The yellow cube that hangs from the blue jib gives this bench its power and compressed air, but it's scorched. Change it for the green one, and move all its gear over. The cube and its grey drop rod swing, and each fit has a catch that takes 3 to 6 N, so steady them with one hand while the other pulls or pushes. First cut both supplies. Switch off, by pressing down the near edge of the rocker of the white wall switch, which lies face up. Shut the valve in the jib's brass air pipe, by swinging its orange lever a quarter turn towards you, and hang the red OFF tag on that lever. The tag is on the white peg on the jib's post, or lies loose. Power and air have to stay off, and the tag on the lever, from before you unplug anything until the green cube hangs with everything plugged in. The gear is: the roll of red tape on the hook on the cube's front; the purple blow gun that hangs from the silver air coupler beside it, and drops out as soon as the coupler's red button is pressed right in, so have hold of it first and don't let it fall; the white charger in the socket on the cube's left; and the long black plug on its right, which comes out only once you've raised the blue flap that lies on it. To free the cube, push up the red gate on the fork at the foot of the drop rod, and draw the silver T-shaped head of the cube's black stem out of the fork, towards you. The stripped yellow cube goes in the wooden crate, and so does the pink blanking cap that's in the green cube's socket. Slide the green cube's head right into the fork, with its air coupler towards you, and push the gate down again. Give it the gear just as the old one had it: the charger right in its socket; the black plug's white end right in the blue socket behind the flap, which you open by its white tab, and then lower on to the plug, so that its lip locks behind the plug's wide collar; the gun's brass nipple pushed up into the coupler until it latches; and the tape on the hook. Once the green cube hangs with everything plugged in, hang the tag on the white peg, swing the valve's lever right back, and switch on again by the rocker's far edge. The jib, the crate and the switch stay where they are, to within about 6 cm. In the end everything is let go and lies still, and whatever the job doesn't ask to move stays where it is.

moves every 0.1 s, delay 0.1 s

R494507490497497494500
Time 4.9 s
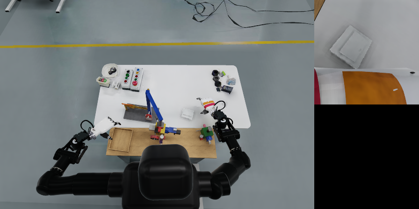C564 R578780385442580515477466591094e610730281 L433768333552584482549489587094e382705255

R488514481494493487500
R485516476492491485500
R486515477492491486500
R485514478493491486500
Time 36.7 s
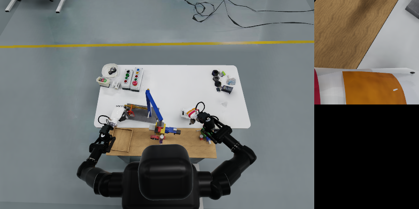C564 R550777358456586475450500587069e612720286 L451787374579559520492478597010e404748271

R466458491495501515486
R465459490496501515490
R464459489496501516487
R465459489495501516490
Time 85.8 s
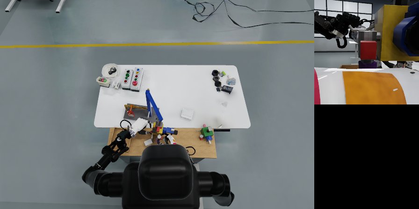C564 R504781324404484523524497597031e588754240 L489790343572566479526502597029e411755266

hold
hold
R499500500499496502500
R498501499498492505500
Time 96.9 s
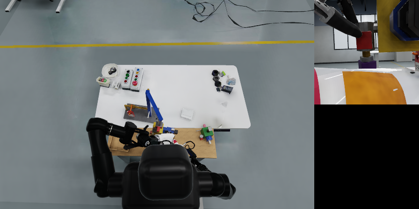C564 R502784324404473504503504600020e592754248 L506767321463589528592538503024e432689316

R499508500
R500507500
R500507500
R499507500
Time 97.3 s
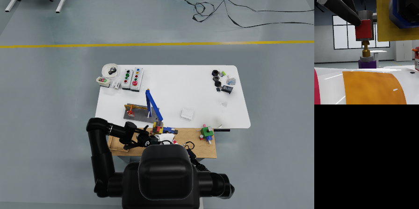C564 R502787324404473504504504600020e590755248 L506767321463589528592538503024e432689316

R499508500
R499506500
R502505500500502498490
R504504499500504496490e505497499
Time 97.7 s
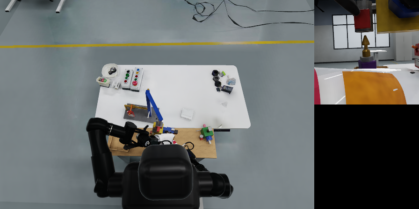C564 R502789324404474505504504600020e590755249 L506767321463589528592538503024e432689316

R505504498499505495490e507497498
R505504498499503495490
R505503499500503495490
R506505499500504495490
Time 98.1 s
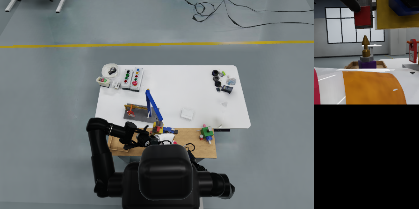C564 R504791324402481511511503599020e591754248 L506767321463589528592538503024e432689316

R506505499499505495490
R506504499499504496490
R504504498499502498490
R503507499500502498490
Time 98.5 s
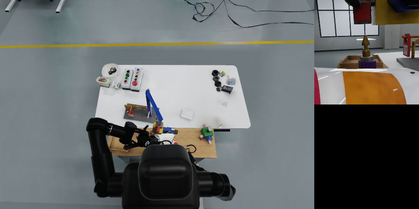C564 R506792324402487516516503599020e592754246 L506767321463589528592538503024e432689316

R502508499
R501508499499501499490
R501505499
R501503499
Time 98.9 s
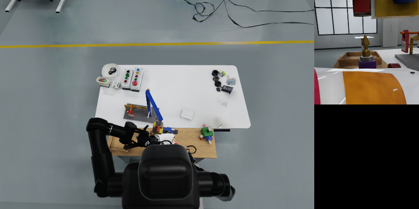C564 R507795324402488518518503598020e591754246 L506767321463589528592538503024e432689316

R501502499
hold
hold
hold
L500500500500500500531
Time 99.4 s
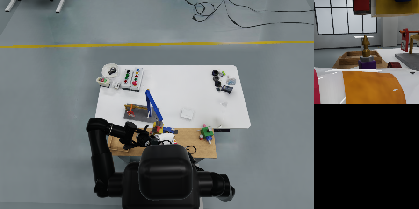C564 R507795324402489518518503598020e591754245 L506767321463589528592538503024e432689316

L500500500500500500531
L500500501500500500516
L501500501500500500505
hold
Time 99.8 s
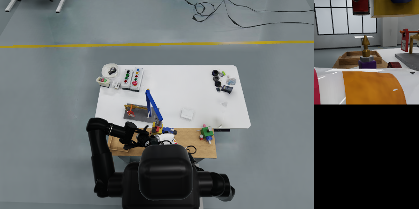C564 R507795324402488518518503598020e591754245 L506768321462589527592538502044e432688316

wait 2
L505487496
L510475492
L509462489497498494506
L505454486493496488506
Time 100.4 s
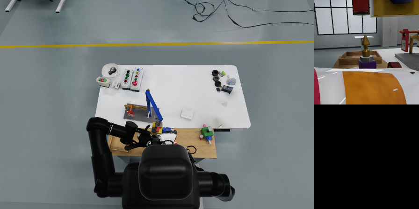C564 R507795324402488518518503598020e591754245 L510758317466591524594535502045e430686314

L489464491490492488508
L477477495488490489507
L477489499491492493507
L481496502494494496506
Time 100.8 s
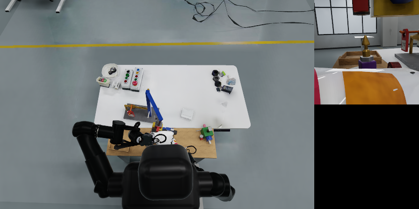C564 R507795324402488518518503598020e591754245 L504747313478597508597521508051e417685309

L484498500494495497505
L484497499494495497500
L485497499495496497500
L489498500497497498500
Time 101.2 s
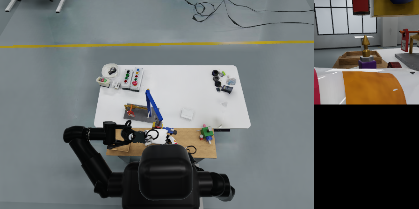C564 R507795324402488518518503598020e591754245 L498746313482598499598518512052e408686304

L489499500496497498506
L487498499495497498506
L485498499494495497505
L485498499494495497500e482508485
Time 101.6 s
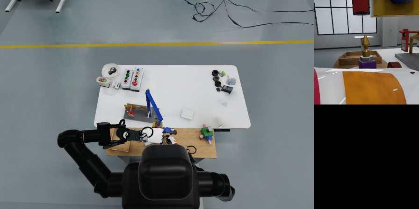C564 R507795324402488518518503598020e591754245 L493745312486599491598516516055e403687299

L485498500495496497500
L488500500496496498500
L490501505495492496506
L490503508493489493506
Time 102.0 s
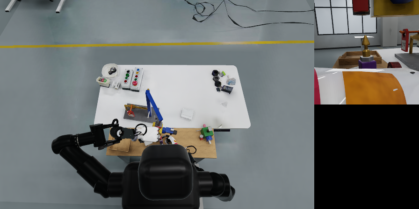C564 R507795324402488518518503598020e591754245 L489745312491598484597512521057e397690294

L492503507495491494500
L491503507494490494506
L490504509493488492506
L491504508495490495500
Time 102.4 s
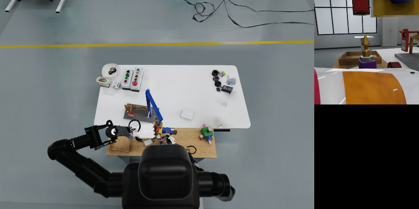C564 R507795324402488518518503598020e591754245 L486746315505597475594504535061e393692288

L491504507494490495506
L491504509493488492506
L491504508495491495500
L491504507494490495506
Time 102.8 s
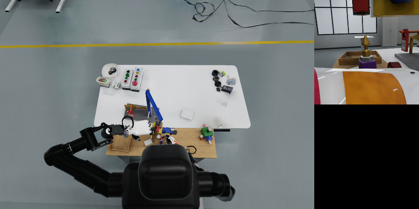C564 R507795324402488518518503598020e591754245 L483747318516594469588500547064e389694283

L491503509493488492506
L491504508495491495500
L491504507494490495506
L490504509493488492506
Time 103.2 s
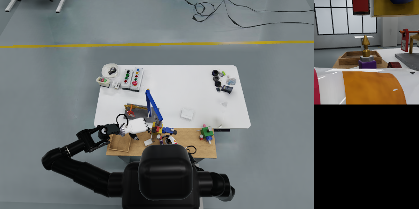C564 R507795324402488518518503598020e591754245 L480747321530588464581496559068e387695279

L491504507495491495500
L495505508494490495505
L499504510493487491505
L502506510492487491505
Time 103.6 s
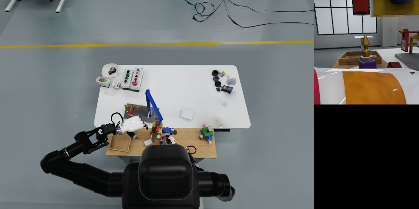C564 R507795324402488518518503598020e591754245 L479748325546581463570493572071e386696277

L506507509492488492500
L507505506495492494500
L507505505495492494500
L508504507494490493500
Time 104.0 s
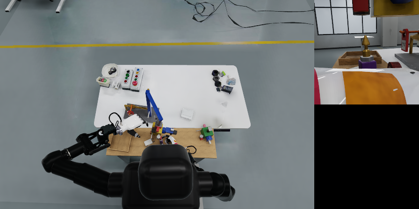C564 R507795324402488518518503598020e591754245 L481750329560572465557493582072e386699278

L508505504494492494500
L508504503495493494505
L507504504495493494505
L507504503495494494500
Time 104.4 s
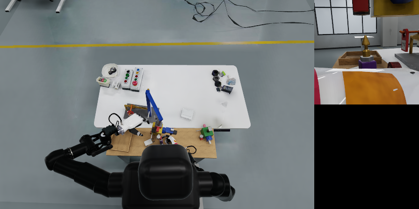C564 R507795324402488518518503598020e591754245 L483751332570564468546494589074e387702280

L506504503496494495500
L505504504496494496500
L505503502496495496500
L505502502497496496500
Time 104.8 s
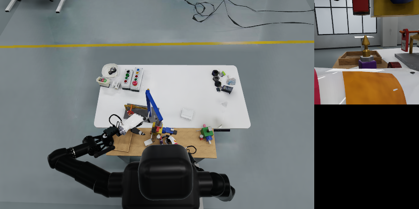C564 R507795324402488518518503598020e591754245 L485752334577557472537496593074e388705282

L505502502497496497500
L504502502497497497500
L504501501498497497500e501510500
L503501502499497498500e501509500
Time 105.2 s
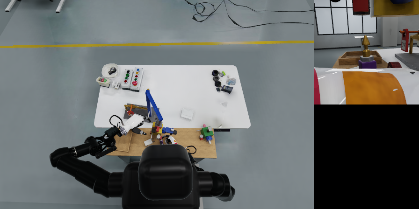C564 R507795324402488518518503598020e591754245 L487752336581553475532496595074e389707283

L503505499497498498505
L504502501498497497505
L503502502498496497500
L503502501497497498500
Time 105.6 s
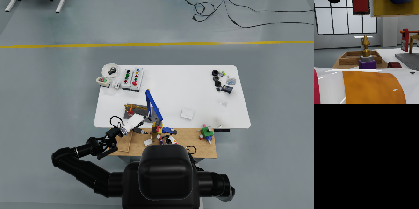C564 R507795324402488518518503598020e591754245 L488753337584550477527498596077e389709283

L504501501497497498500
L504500502498497497500
L504501501498497497500
L503502502498497497500
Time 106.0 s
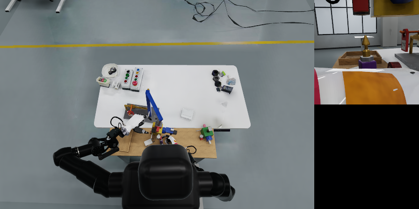C564 R507795324402488518518503598020e591754245 L489754338586546479523501597077e390711284

L503501501499498498500
hold
hold
hold
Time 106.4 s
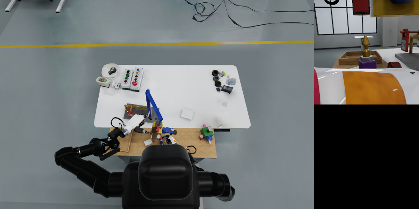C564 R507795324402488518518503598020e591754245 L489754338587544480521501598077e391712285

hold
L504501499
L507503498
L508504497
L508504497
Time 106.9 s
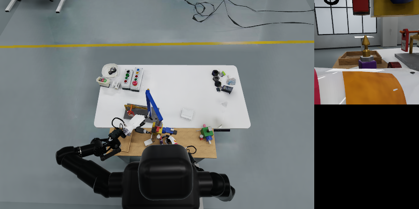C564 R507795324402488518518503598020e591754245 L491755338587544481521501598077e391713286

L507504498499501501500
L506504498
L504502499
L504502499
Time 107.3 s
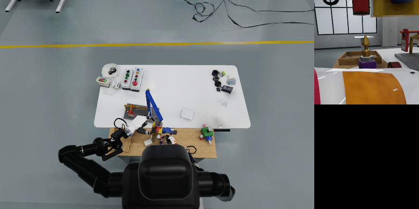C564 R507795324402488518518503598020e591754245 L494756337587545480522502598077e393715288

L504502499
L504502499
L504503499e502508500
L504503499e502508500
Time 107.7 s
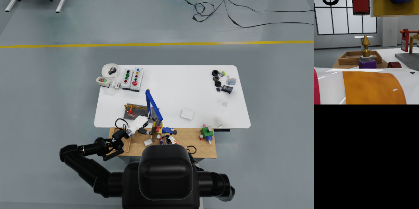C564 R507795324402488518518503598020e591754245 L495756337587545480522501598077e394716289

L503505498
L503504499
L503504499
L503503499
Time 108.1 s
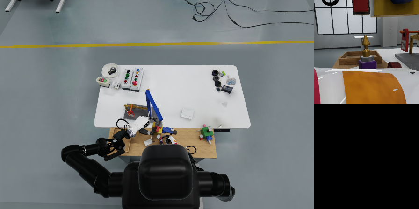C564 R507795324402488518518503598020e591754245 L497758336587545480522502598077e395718289

L503503499
L503503499
L503503500499500501500
L502502500499500501469
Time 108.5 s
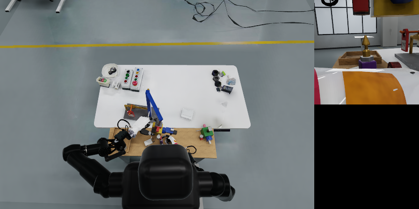C564 R507795324402488518518503598020e591754245 L498758336587545480522502598077e395719290

L501501500500500501469
L500501500500500500487
L500501500500500500488
L499501500500500500488
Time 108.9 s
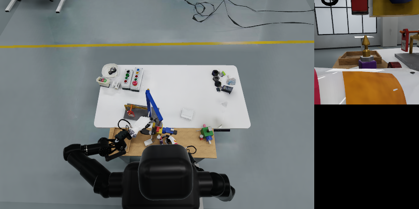C564 R507795324402488518518503598020e591754245 L498758336587545480522502598064e396719291

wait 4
R500500500500500500520
R500500500500500500520
R500500500500500500511
hold
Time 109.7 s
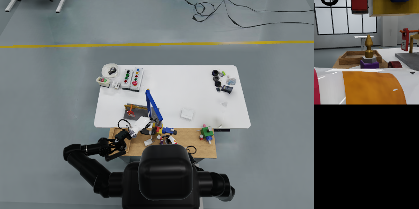C564 R507795324402489518518503598030e591754245 L498758336587545479522502598064e396719290

hold
hold
hold
R514499497
R529498494
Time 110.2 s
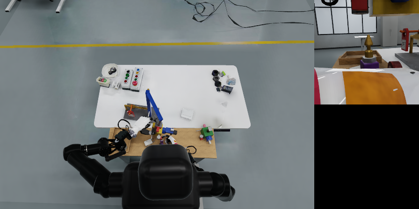C564 R508795324402488518517503598031e594752246 L498758336587545480522502598064e396719290

R540487503499494500500
R542474512499486502500
R544466519501484503500
R544467519500484502500
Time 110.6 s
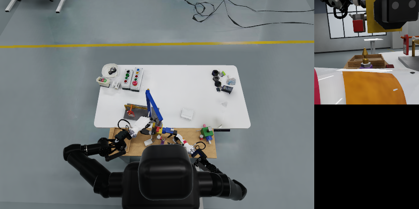C564 R524786326401484502501507600031e606744250 L498758336587545480522502598064e396719290

R544469519500484502500
R544468521501484502500
R527460520504491498500
R510452520508497494500
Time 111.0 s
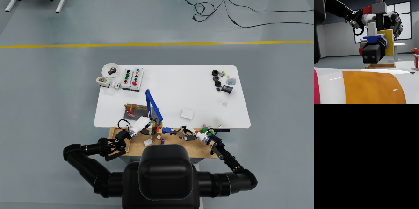C564 R540773334403482482481506598031e615733259 L498758336587545480522502598064e396719290

R482456503509497493500
R465464493508499492500
R470478490504499496500
R484491495
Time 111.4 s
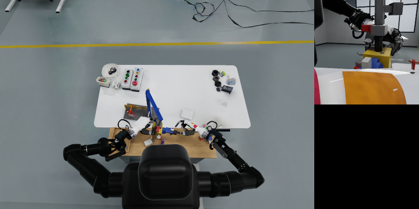C564 R531759333402493479479499598031e618727261 L498758336587545480522502598064e396719290

R492499499
R494498499
R495498499
R493498499
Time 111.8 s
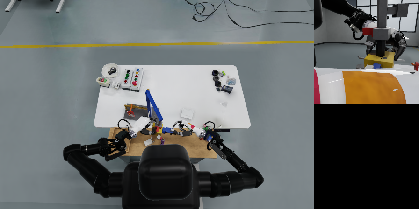C564 R528758332402493479479499598031e618728261 L498758336587545480522502598064e396719290

R492499499
R492499499
R495498500
R498498500501500501466
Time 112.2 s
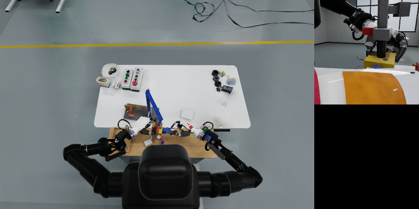C564 R525758332402493479479499598031e617729262 L498758336587545480522502598064e396719290

R499499500501500501466
R499500500500500500492
R499499500500500500492
R499499500500500500492
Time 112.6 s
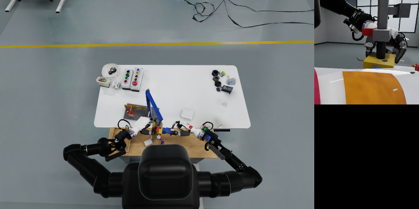C564 R525758332402493479479498598013e617729262 L498759336587545480522502598064e396719290

hold
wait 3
R499497500499499494492
R497495500498499488492
R497493499498499485492
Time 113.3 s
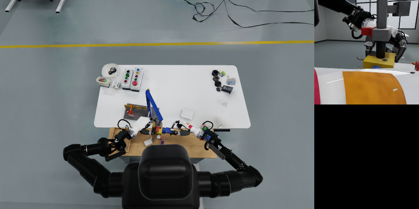C564 R525757332402501479479502598013e618727264 L498759336587545480522502598064e396719290

R496493499498499485492
R495493499499499485492
R495493500499499485492
R494493500498499486492
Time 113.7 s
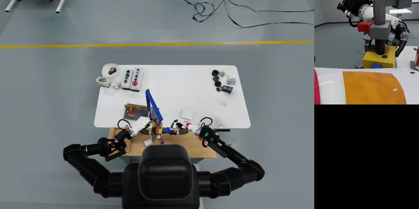C564 R524755332405523479481509598013e618722271 L498759336587545480522502598064e396719290

R493493500498499486492
R495495500500499492492e498485520
R496496500e501488508
R498497499
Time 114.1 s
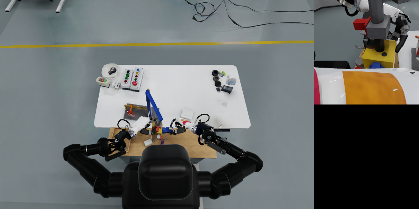C564 R523754333409535479482513598013e617719279 L498758336587545480521502598064e396719290

R498498499
R498498499
R498498499
R498498499
R498498499
R498498499500499501523
R498498499500499501523
R498499499500500501514
